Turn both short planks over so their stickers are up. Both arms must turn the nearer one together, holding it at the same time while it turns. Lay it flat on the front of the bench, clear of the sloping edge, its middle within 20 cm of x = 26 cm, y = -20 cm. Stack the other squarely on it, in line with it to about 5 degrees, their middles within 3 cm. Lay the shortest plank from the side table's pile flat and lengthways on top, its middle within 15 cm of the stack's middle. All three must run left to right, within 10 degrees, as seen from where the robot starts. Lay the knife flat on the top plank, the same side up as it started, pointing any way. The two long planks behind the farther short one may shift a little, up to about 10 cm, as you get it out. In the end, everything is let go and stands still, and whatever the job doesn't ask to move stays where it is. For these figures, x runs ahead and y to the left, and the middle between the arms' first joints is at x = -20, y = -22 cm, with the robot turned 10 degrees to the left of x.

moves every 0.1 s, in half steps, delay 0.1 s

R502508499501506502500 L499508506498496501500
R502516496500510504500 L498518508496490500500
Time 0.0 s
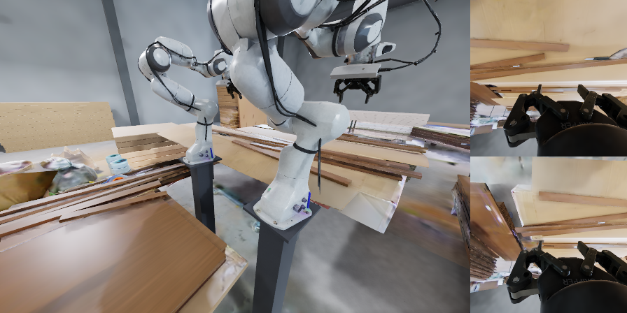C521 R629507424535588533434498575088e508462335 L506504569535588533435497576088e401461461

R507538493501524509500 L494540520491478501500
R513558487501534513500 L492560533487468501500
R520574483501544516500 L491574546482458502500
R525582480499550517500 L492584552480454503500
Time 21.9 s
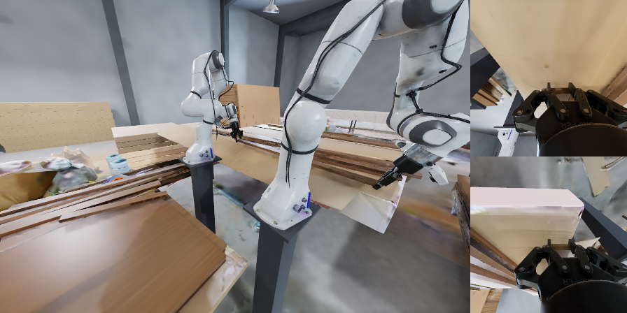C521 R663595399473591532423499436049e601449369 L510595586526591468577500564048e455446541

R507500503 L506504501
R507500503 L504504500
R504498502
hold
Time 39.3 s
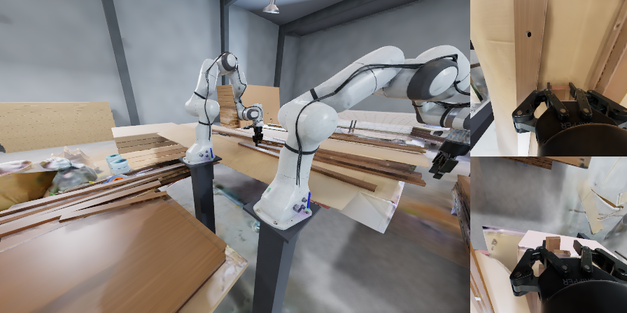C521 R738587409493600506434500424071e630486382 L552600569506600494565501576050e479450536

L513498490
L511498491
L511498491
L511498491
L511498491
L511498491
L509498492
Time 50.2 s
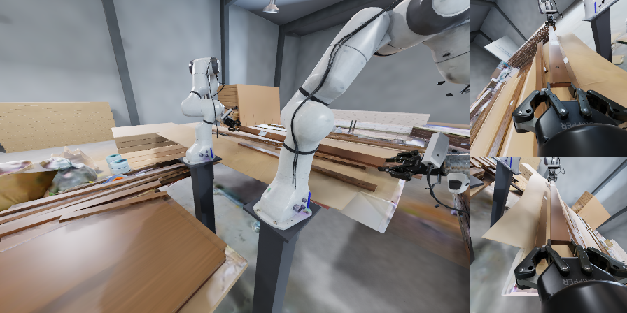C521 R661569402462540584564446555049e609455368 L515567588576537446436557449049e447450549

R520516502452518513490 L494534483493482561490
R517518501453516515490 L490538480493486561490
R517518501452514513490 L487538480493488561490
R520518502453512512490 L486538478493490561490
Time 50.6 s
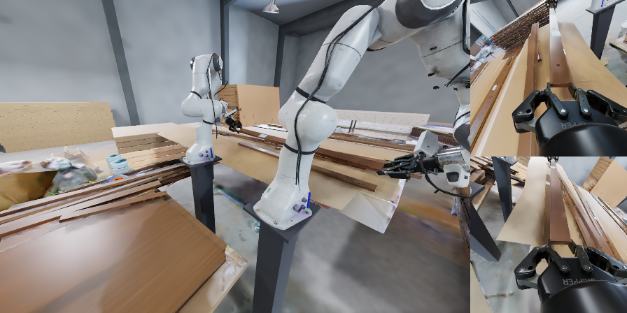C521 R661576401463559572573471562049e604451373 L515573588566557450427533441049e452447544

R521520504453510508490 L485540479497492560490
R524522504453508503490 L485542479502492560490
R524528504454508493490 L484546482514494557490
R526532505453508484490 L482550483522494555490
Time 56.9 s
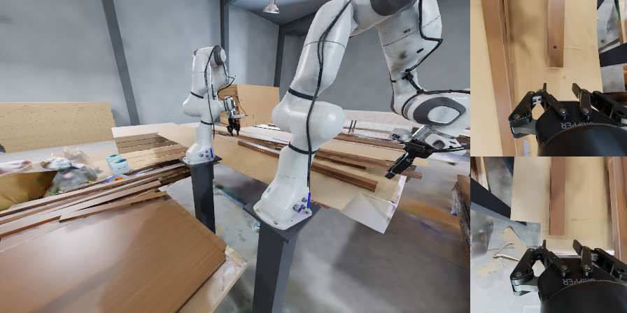C521 R667576395479594526576499565076e586441380 L498584596519596481424502435066e458440528

R453396508499504503506 L388456486514492519505
R450392507501504502506 L386456490515492521505
R450394507501504502506 L390456490517492520505
R452400506501504502505 L392458492517490520500
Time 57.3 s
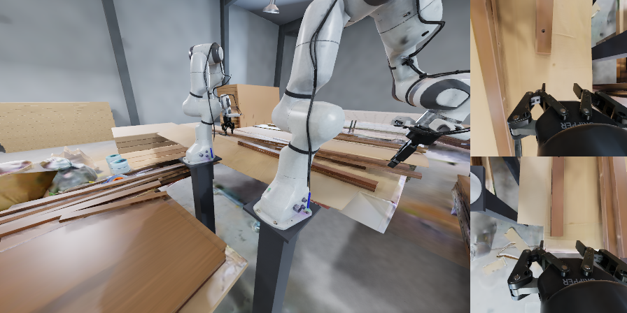C521 R665565396479594526576499565082e577438377 L486581597513598486426500433071e454438523

R452408506501504502505 L392458492518490517500
R456418506 L395460489518490517500
R461434505 L393460486515488517500
R465448505 L394462481514486515500
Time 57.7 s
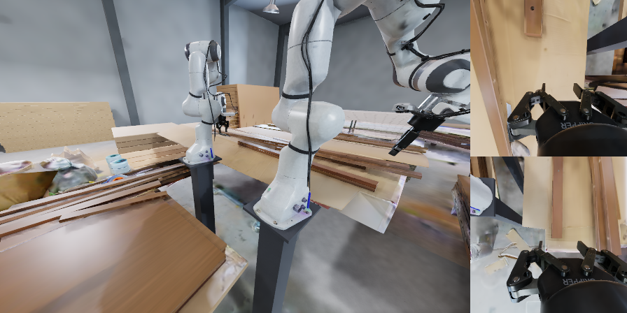C521 R661552396480594527576498565087e568435373 L469577600506600493429500429071e451436516

R469460503 L398464478513486513500
R472472503 L399466473510486513500
R473480502 L397468467508484509500
R476484503 L401470465507482507500
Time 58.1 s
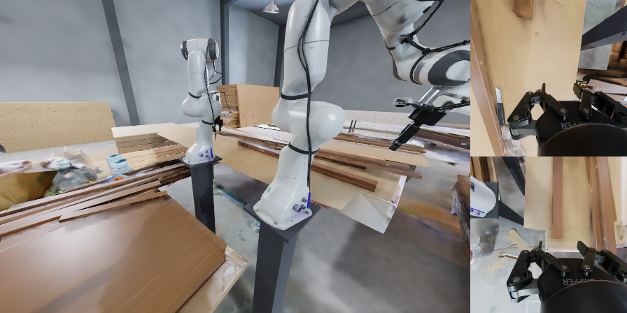C521 R660549396480594527576498564087e564435372 L457575600503600497434500425071e448435511

R476484503 L400472460504480507500
R478484502 L399472459504482507500
R479484504 L404474458504482507500
R482484504 L406474454503482505500
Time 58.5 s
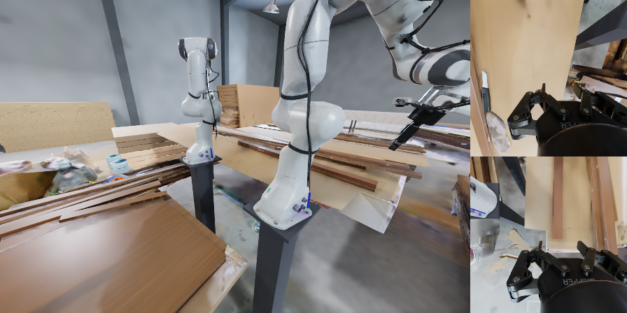C521 R659548396479594527577499564087e563435372 L440573598502600499443500418071e446435507

R486488504 L407474452502484503500
R490492504 L410474452502484503500
R497498502 L410474445500486504500
L411476440500486504500
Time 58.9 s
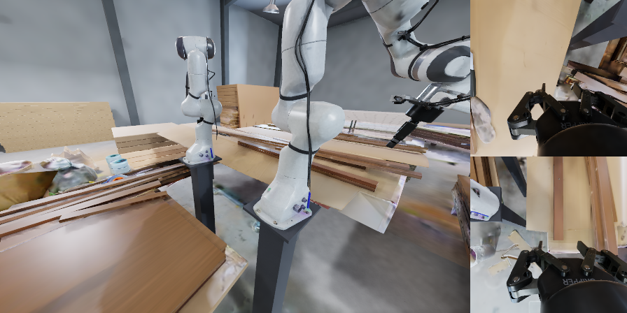C521 R657546396479594527577499563087e561435371 L427572595502600500451501413071e444434505

R504504500 L417478438499486503500
R504504500 L420480434499486503500
R504504500 L422480431499486503500
R504504500 L427482430499486503500
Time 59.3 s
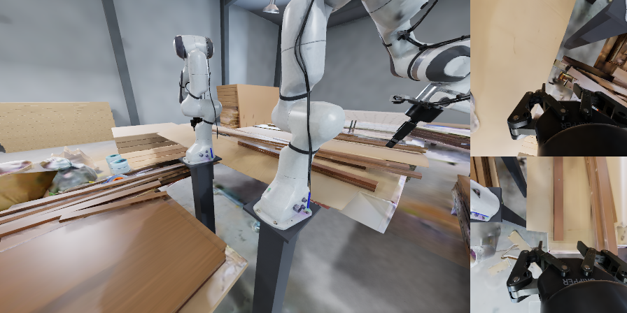C521 R656546396479594527577499563087e560435370 L413571590501600500459500409071e442434502

R504504500 L427482427499486503500
R504504500 L427482427499486503500
R504504500 L428482429499486503500
R504504500 L432484427501486502500
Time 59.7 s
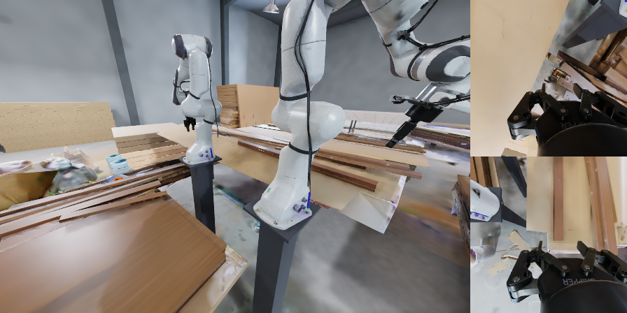C521 R656546396479594527577499563087e560435370 L398571582500600500469500405071e441435499

R504504500 L433484426500486500500
R504504500 L437484428500486500500
R506502499 L440486424499486503500
R506502499 L443486422499486503500
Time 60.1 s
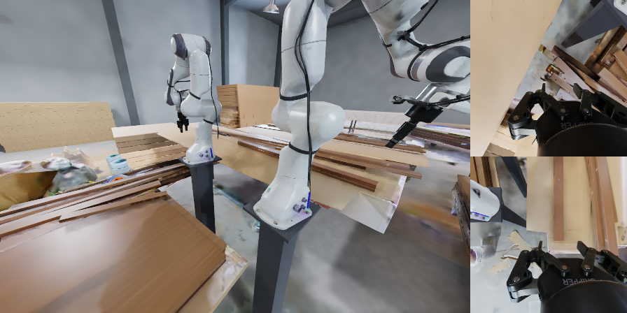C521 R656547396479594527577499563087e561435371 L386572574501600500478500402071e440435498

R507500500 L446488423499486503500
R507498500 L449488421501486502500
R507498500 L450490418501486502500
R507498500 L452492419501486502500
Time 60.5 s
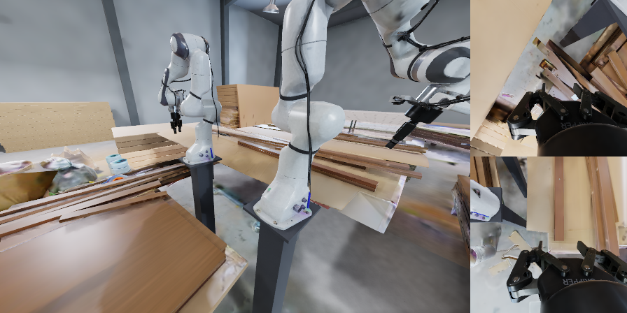C521 R657547396479594527577499563087e561435371 L376572563501600499487499401071e439435496

R504498500 L454492418501486502500
L452494419501486502500
L455494422502488503500
L452498422502488503500
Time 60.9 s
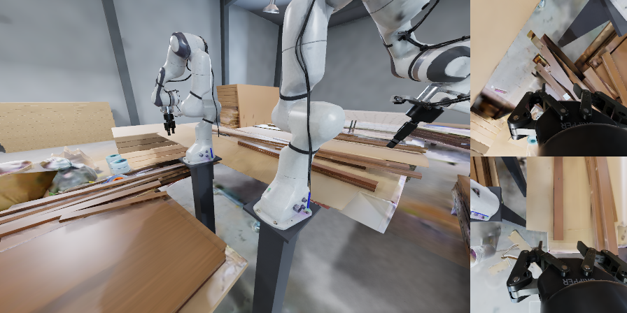C521 R657547396479594527578499563087e561435371 L367573552501600499497499400071e438435494

L452500422502488503500
L453502423499488503500
L455508420499488503500
L456514417498488504500
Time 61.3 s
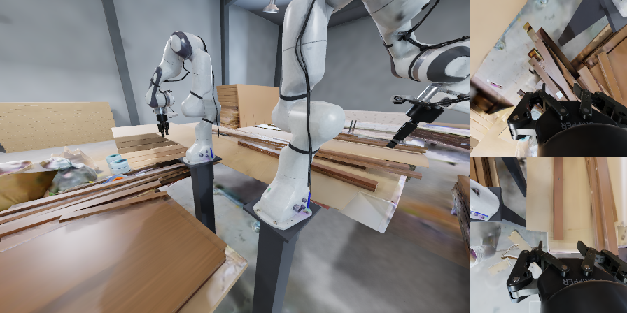C521 R657547396479594527578499563087e561435371 L360573540501600501505501400071e438435492

L456520417497488502500
L458526413495488503500
L457528411494488501500
L459530415494488501500
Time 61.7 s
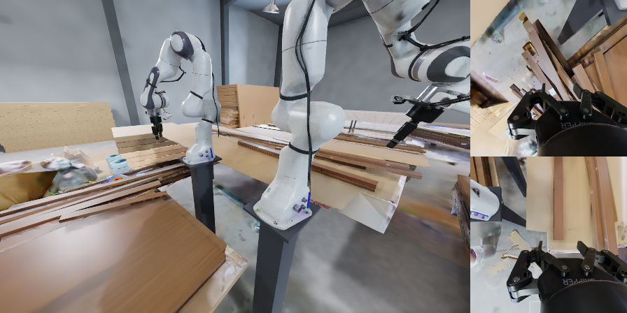C521 R657547396479594527578499563087e561435371 L354576528500600502513502401071e436436492

L461530414496488500500
L460530416497486499500
L462530420497486499500
L466534418497486499500
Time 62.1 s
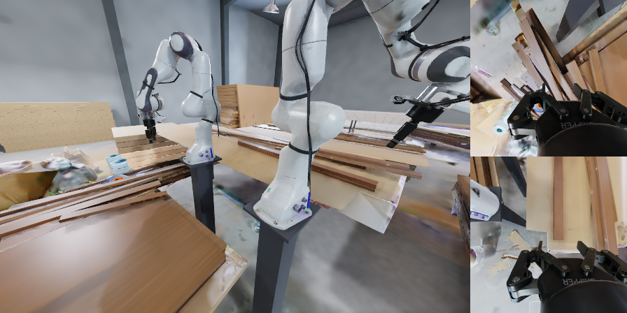C521 R657547396479594527577499563087e561435371 L348580515500600502520502402071e432436496

L468538417496486500500
L470538417496488500500
L476544416493488500500
L480548414493488500500
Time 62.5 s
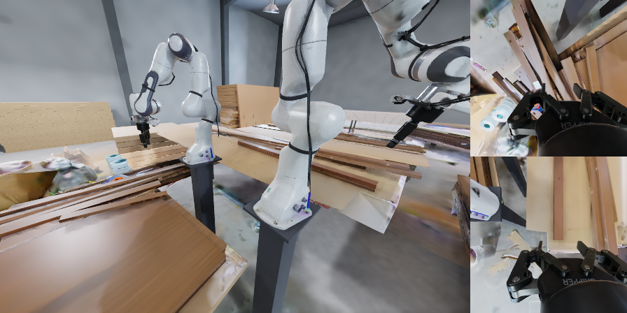C521 R657547396479594527577499563087e561435371 L343585503499600502527502404071e425438503

L484550416493488500500
L486554417493488500500
L489556420494488499500
L489556425496488500500
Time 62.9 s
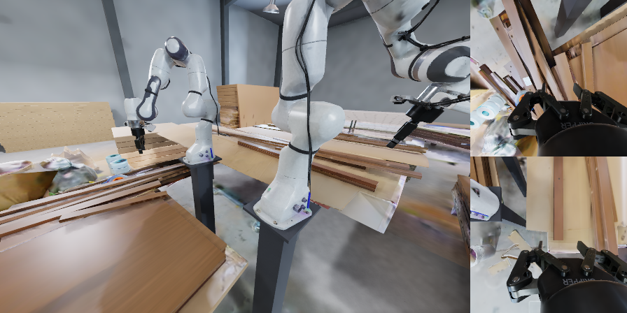C521 R657547396479594527577499563087e561435371 L341592490498600500534501406071e416441511

L488556423496488500500
L488556423496488500500
L487554426498488501500
L484554425498488501500
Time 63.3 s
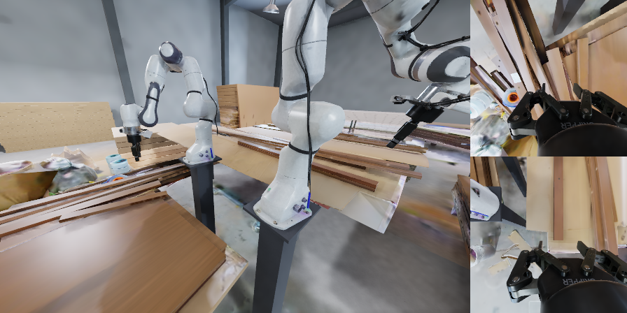C521 R657547396479594527577499563087e561435371 L340600478497600499540500408071e405447513

L483552426498488501500
L483550426498488501500
L481552427499488503500
L480552425499488503500
